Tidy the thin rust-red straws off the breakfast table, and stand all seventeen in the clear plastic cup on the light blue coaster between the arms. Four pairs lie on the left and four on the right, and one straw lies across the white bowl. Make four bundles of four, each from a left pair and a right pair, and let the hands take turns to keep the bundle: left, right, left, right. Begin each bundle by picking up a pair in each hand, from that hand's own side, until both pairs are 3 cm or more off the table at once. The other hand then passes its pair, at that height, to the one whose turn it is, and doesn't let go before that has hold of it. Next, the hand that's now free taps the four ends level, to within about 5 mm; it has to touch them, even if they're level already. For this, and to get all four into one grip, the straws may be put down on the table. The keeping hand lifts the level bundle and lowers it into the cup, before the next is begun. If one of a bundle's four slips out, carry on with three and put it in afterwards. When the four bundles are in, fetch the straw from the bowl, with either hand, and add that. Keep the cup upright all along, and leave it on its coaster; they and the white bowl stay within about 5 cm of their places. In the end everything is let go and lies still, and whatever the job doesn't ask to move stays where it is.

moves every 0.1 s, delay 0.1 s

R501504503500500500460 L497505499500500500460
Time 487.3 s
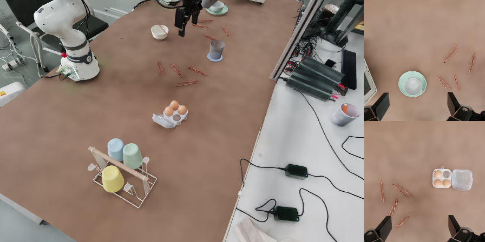C555 R512611429501600505447505415088e402551470 L621598645495600502450499413088e524553701

R501509507500500500460 L494510497500499500460
R503519516500500500460 L488522494500498500460
R505529524499500500465 L482532491500497499464
R506540535499501500480 L471545487499495498480
R505548543499501500489 L461554486499494498489
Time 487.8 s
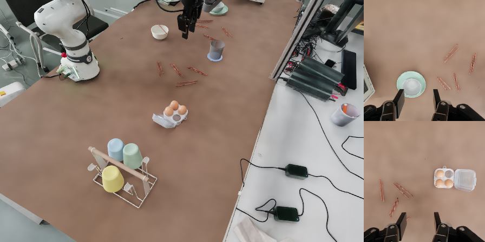C555 R514617432501600505448505415042e402551470 L620604643494600502452499413042e522553702

R503553547 L454560486499494498500
R501555549 L450563487499494498500
R500555549498502499500 L450564488499493498500
R499554548497502499500 L451564488498493498500
R499554548497502499500 L452564488498493498500
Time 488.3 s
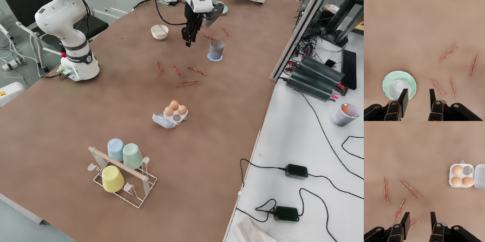C555 R518638449500600505448505414036e403551473 L608628637495600503457500410036e514550704

R500554546497502500500 L453563487498493497500
R502555545497501500500 L454562487498493497500
R504556544497501500500 L454561486498493498500
R507557544497501500500 L455560486498493498500
R507558544497501500500 L456560486498492498500
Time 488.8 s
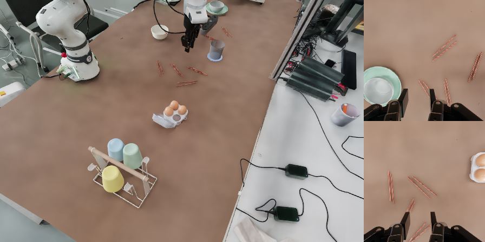C555 R519659468500600504448504415036e407552475 L593654631496600503464501407036e509549705

R508558544 L457560485498492498500
R509558544 L458562484498493498500
R509558544 L460564483498493498500
R509558545498501500500 L461565482498493499500
R509557544 L463565482499493499500
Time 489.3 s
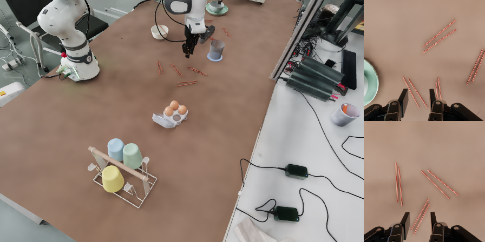C555 R522681485500600503448502415036e417557476 L577678626498600501472500404036e510550701

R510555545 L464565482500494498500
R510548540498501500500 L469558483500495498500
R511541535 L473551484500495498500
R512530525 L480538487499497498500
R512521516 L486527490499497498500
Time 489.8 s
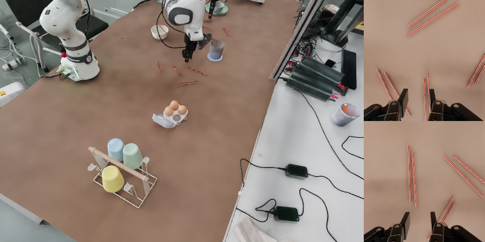C555 R523701501499600502448501415036e429565479 L565700621498600501479500402036e518554693

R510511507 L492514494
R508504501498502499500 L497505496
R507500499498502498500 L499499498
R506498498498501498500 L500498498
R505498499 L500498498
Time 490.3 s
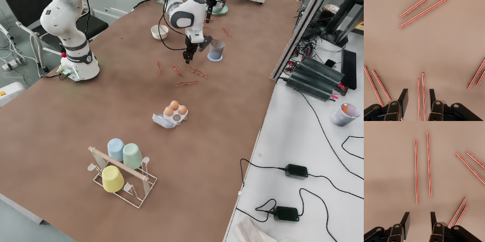C555 R524705504499600502448501415036e433568479 L562706619498600500480500402036e521556689

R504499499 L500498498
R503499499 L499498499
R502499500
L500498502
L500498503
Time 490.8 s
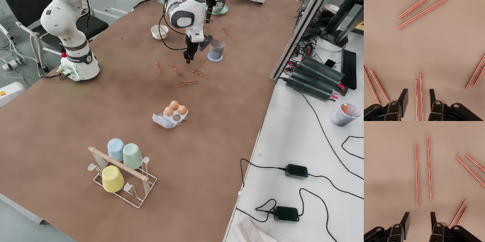C555 R525705504500600500447500415036e433568480 L562706618500600500481500402036e521556689

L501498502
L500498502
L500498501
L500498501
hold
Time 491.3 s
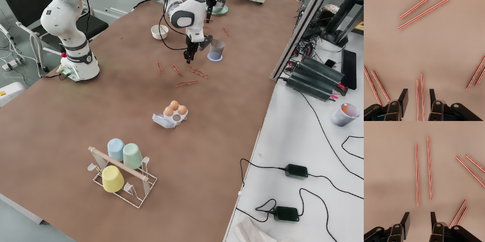C555 R525705504500600500447500415036e433568480 L562706619500600500481500402036e521556689

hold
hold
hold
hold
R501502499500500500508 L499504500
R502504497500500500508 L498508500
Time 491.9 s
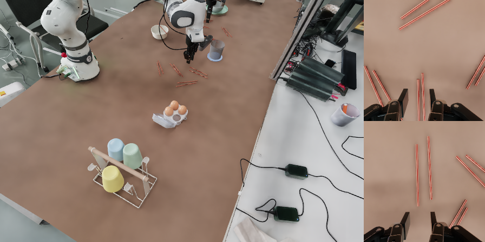C555 R525705504500600500447500415036e433568480 L562705619500600500481500402036e520555689

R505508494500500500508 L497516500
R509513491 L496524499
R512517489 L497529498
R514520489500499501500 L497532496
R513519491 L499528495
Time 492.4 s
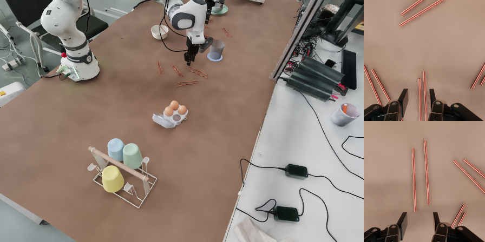C555 R527707501500600499446500416044e434569480 L561709620501600500480500402036e521556688

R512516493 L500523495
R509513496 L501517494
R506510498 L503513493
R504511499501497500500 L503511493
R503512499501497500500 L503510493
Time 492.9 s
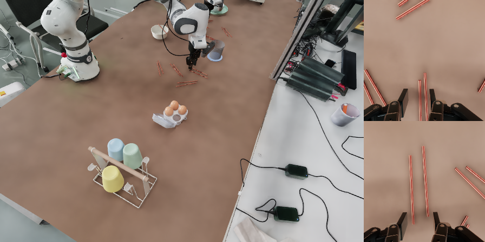C555 R529712499500600499446499416044e438573479 L560714621501600500480500402036e524559685

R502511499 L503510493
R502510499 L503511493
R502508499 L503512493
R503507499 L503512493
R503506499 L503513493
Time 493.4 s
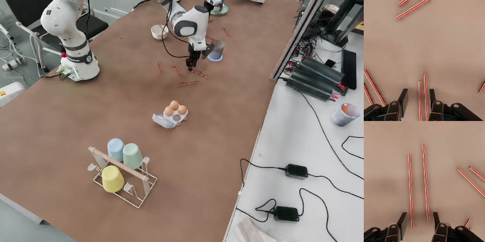C555 R529715499500600499446499416044e439575479 L560715621501600500480500402036e524559685

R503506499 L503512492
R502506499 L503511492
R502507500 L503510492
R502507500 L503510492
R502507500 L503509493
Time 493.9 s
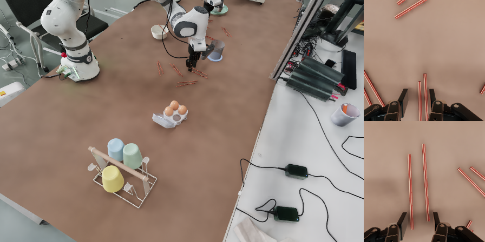C555 R529716499500600499446499416044e440575479 L560715621501600500480500402036e525559684

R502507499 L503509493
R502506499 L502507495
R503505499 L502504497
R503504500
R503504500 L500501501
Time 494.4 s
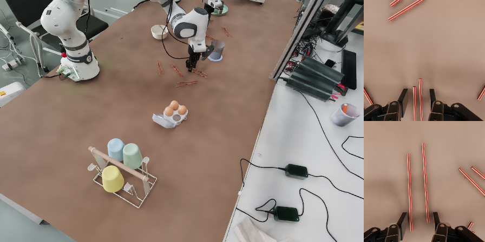C555 R529717499500600499447499415044e440576479 L561717619500600500481500402036e527561682

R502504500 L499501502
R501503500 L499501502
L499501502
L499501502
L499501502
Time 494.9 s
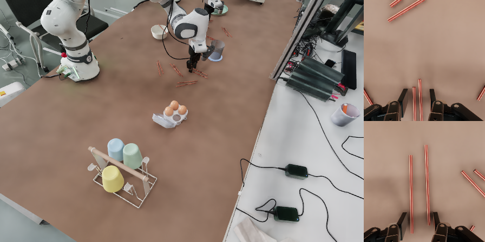C555 R530717499500600500448500414044e441576479 L561717618500600500481500402036e527561682

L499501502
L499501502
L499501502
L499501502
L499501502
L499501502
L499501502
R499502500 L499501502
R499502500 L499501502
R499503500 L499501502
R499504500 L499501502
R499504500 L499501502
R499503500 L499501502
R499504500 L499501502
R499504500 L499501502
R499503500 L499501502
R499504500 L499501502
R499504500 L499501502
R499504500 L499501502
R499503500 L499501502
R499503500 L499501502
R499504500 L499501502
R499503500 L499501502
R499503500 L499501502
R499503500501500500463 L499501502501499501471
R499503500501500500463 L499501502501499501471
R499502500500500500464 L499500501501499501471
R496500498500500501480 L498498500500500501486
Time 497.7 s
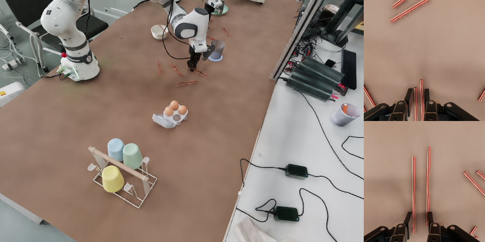C555 R531717500501600500448501414020e441576479 L561717619500600500481500402014e527561682

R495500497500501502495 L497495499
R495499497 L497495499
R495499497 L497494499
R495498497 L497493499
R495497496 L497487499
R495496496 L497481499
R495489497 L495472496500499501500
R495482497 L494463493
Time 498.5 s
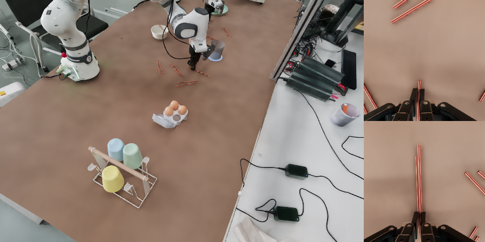C555 R531717500501600500448501414008e441576479 L561717619500600500481500402008e526561683

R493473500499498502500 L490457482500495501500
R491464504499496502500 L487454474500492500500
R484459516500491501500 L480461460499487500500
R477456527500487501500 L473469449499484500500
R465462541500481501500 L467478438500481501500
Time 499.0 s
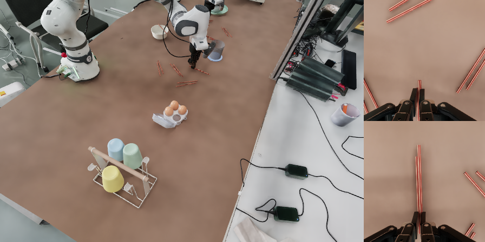C555 R531713502501600500453500412008e439575479 L558709611501600500490500401008e523559683

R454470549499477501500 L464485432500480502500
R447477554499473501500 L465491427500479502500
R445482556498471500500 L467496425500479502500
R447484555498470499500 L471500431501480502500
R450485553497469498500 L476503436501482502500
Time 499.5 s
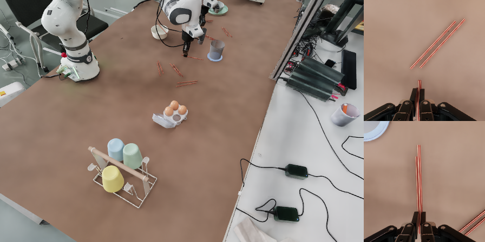C555 R518709523498600503481502402008e434569484 L545706588501600499515499401008e520563674

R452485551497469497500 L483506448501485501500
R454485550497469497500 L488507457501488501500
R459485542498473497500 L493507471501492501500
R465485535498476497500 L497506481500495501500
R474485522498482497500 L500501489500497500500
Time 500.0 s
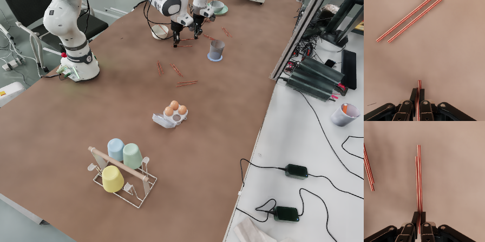C555 R501709546497600502518503402008e431567490 L538712573500600500530500405008e520571663

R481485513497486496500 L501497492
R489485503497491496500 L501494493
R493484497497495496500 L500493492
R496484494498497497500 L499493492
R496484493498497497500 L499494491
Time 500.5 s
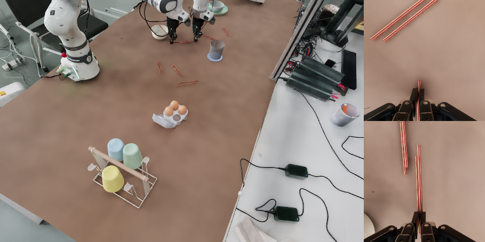C555 R496709553497600502530503405008e430567492 L538716573499600502532502405008e521574660

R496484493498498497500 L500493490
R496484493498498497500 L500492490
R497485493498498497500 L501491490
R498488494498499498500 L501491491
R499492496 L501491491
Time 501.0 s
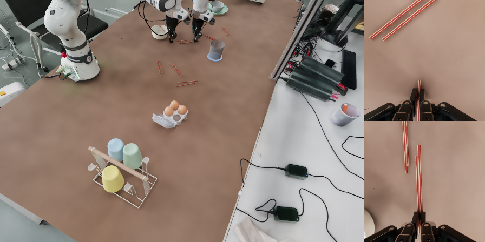C555 R496706552499600501532501405008e428565492 L538717573499600502532502405008e521575660

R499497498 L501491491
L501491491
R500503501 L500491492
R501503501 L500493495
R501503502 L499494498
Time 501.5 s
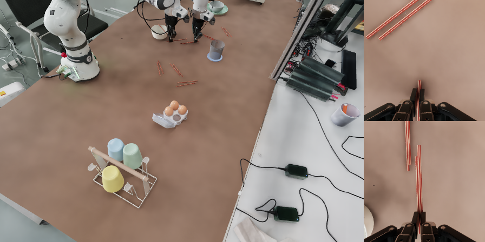C555 R495704551500600500533500406008e425563492 L538716570500600500532500405008e520575660

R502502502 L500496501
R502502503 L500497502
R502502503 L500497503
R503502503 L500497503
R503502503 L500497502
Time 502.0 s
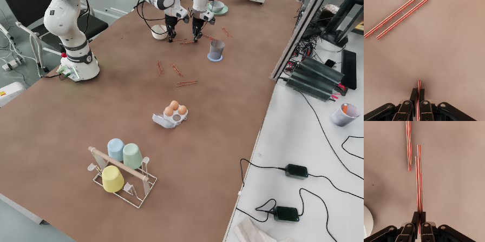C555 R495705550500600499532500405008e426563492 L538715570500600500532500405008e520575660

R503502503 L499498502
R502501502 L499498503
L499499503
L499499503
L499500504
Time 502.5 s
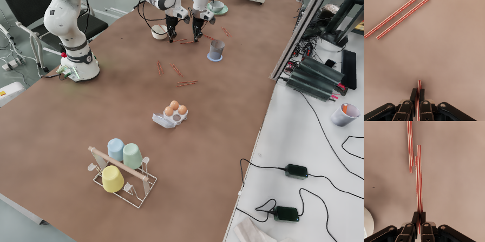C555 R496705551499600500532500405008e427564492 L538715569500600499532499405008e520574660

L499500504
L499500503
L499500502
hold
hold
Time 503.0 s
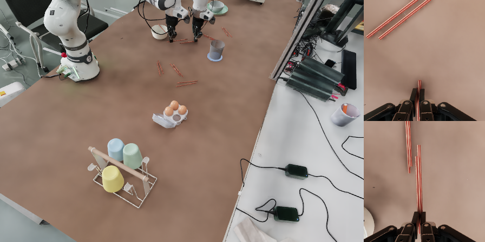C555 R496705551499600500532500405008e427564492 L538715570500600500532500405008e520574660

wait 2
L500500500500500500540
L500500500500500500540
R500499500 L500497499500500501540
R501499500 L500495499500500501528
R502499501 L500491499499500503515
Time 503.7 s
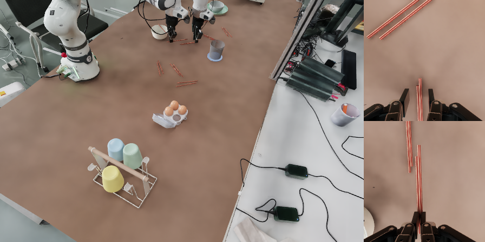C555 R496705551499600500532500405008e427564492 L538715570500600500532500405039e520574660

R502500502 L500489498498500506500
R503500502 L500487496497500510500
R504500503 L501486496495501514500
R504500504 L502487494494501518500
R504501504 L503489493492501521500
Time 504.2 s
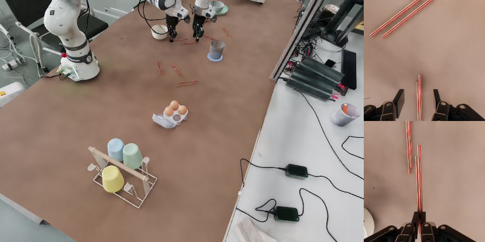C555 R496705551500600500532500405008e427564492 L538711570493600498534500406048e522573663

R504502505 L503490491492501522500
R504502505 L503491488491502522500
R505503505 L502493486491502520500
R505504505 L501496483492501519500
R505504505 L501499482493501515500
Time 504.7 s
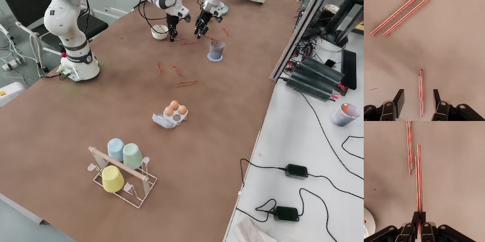C555 R497704552500600499533500405008e427564492 L539706571470595491533502406048e531572668

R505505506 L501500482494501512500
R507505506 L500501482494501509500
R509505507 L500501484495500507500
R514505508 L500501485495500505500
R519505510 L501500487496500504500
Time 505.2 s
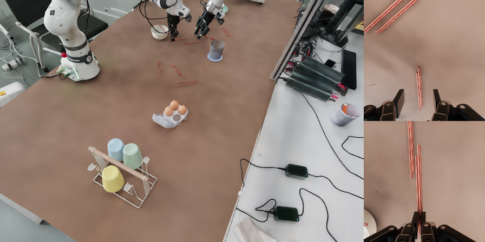C555 R498704553500600500533500406008e428565492 L539706570462592489533502406048e535575669

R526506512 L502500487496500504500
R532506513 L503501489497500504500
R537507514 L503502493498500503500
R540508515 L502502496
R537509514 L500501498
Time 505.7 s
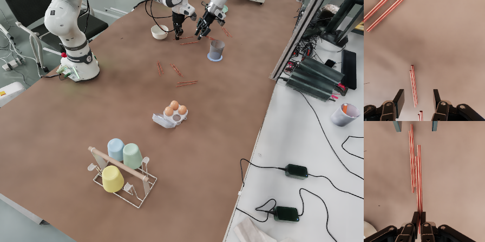C555 R507703556500600500532500405008e432569493 L539706567458590486533501406048e538577669

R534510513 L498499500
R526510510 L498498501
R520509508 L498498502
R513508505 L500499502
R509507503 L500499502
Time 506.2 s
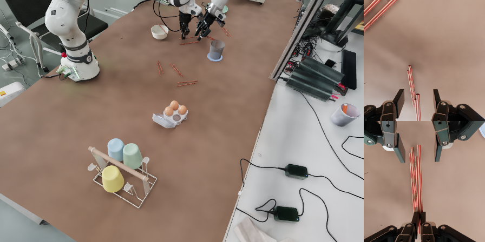C555 R516704559500600500530500405008e438575495 L539706566457589486533500405048e539578668

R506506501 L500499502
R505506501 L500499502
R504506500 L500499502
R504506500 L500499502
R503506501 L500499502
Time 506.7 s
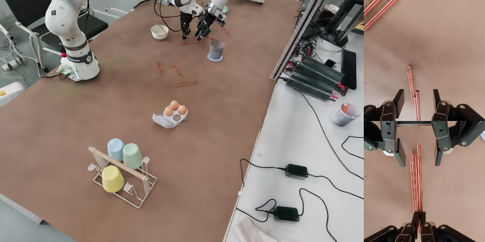C555 R517704560500600500531500405008e438576496 L539706566457589486532500405048e539578668

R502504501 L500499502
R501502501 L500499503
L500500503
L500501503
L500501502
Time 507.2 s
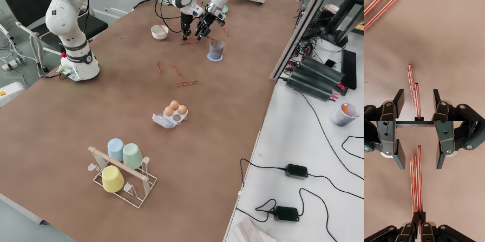C555 R518706560500600499533500405008e439577496 L539706566458590486532500405048e538577668

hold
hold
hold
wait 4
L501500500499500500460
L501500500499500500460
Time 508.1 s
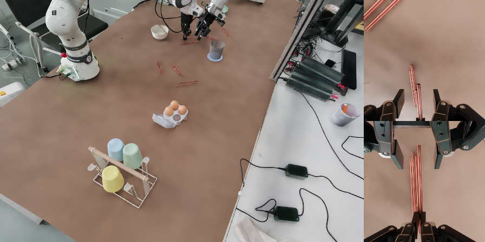C555 R518706560500600499533500405008e439577496 L539706566458590486532501405048e538577668

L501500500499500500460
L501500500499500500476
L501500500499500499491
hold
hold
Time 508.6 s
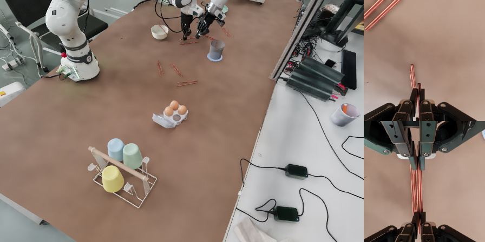C555 R518706560499600500532500405008e439577496 L539706567458590486533501406008e538577668

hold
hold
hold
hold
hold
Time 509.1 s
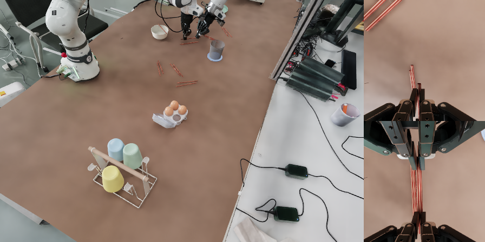C555 R518705560500600500532500405008e439577496 L539706567459590486533500406008e538577669

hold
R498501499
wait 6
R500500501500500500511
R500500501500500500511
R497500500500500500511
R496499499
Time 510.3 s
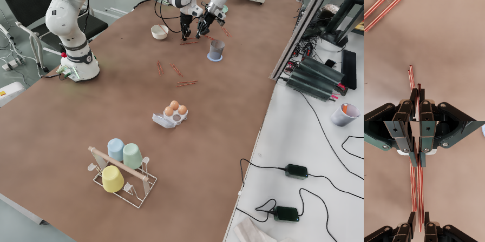C555 R517706560499600499532500405018e439577496 L540706566459590485533499406008e538577669

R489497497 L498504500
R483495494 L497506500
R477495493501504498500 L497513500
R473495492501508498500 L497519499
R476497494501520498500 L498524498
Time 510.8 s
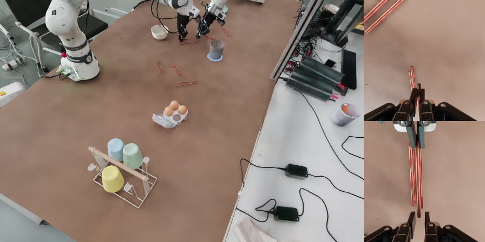C555 R511706557497600498532499405019e436574496 L540706567459590485533499406008e538577669

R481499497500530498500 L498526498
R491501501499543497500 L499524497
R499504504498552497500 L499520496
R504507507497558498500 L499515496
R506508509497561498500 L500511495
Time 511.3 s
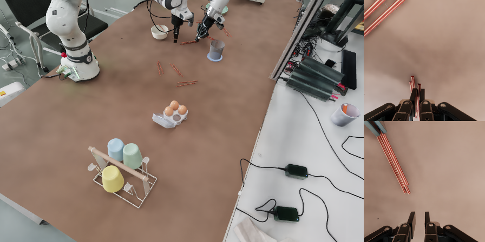C555 R502708555495600498480497402019e431569497 L539713568458590485533500406008e540580667

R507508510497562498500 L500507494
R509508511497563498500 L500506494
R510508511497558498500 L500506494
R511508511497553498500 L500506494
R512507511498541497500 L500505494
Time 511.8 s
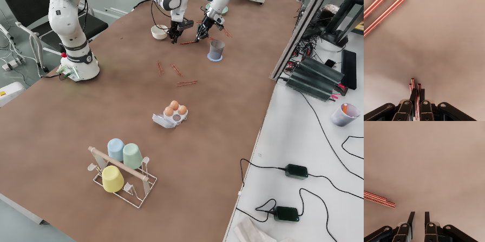C555 R501710556492600497422492438019e430570501 L539714568458590485533500406008e540581667

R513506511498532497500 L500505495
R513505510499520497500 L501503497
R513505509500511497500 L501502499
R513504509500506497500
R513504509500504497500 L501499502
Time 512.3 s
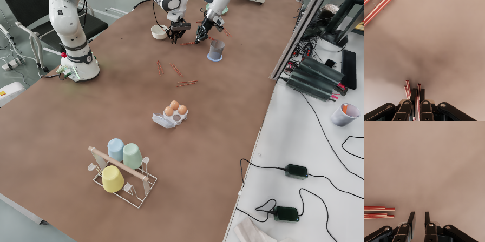C555 R500711556491600498407491465019e429570504 L539716566458590485532499405008e540582665

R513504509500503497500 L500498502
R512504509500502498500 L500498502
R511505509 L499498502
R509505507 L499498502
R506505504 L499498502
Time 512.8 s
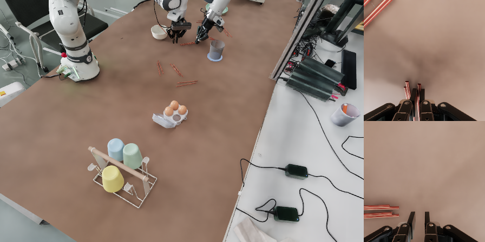C555 R502711558493600498406493468019e430571504 L539716566459590485532499405008e540582665

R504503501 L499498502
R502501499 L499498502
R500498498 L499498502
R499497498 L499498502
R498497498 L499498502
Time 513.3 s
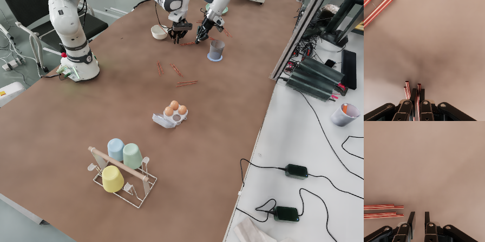C555 R504713559493600498406493468019e431573506 L539716566459590485533500405008e540582665

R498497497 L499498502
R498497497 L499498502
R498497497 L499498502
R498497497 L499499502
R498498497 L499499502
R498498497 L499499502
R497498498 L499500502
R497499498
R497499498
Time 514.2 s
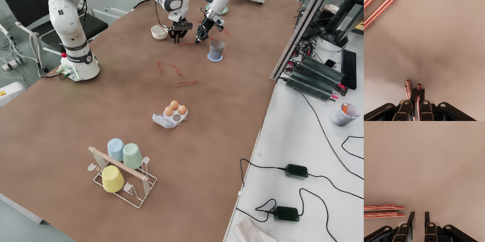C555 R504712559493600498406493468019e431572505 L539715566459590485533500405008e540582665

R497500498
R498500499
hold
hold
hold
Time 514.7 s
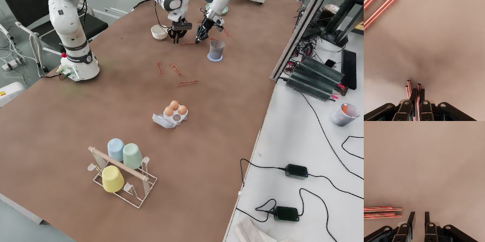C555 R503712559493600498406493467019e431572505 L539715566459590486533500405008e540582665

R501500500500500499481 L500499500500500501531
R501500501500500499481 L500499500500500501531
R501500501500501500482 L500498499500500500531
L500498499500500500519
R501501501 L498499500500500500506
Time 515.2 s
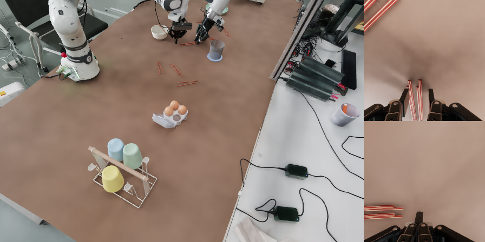C555 R504712558493600497406493467000e431572505 L539715567458590486533500406036e540582665

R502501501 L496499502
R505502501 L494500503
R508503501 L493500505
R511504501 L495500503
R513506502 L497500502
